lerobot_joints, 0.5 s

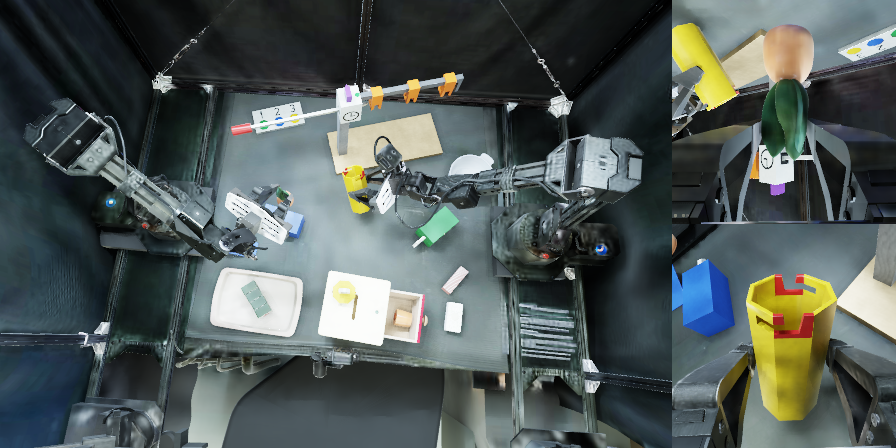R joints -11 6 44 12 -20 14, 96 -10 99, 21 82 -53, 83 -44 -34, 52. L joints -31 -11 40 57 76 66, 29 161 201, 73 -37 -58, 48 87 4, 30. Camera -275 21 1054, 27 2 -96, 7 -100 0
{"right_j1.pos": -11.5, "right_j2.pos": 6.1, "right_j3.pos": 43.9, "right_j4.pos": 12.1, "right_j5.pos": -20.2, "right_j6.pos": 14.4, "right_grip.pos": 80, "left_j1.pos": -31.1, "left_j2.pos": -11.4, "left_j3.pos": 40.4, "left_j4.pos": 56.7, "left_j5.pos": 76.2, "left_j6.pos": 65.8, "left_grip.pos": 46}

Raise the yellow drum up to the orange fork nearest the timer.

{"right_j1.pos": 1.8, "right_j2.pos": 17.4, "right_j3.pos": 44.7, "right_j4.pos": 37.9, "right_j5.pos": -53.4, "right_j6.pos": -9.7, "right_grip.pos": 17, "left_j1.pos": -31.1, "left_j2.pos": -11.4, "left_j3.pos": 40.4, "left_j4.pos": 56.7, "left_j5.pos": 76.2, "left_j6.pos": 65.8, "left_grip.pos": 0}
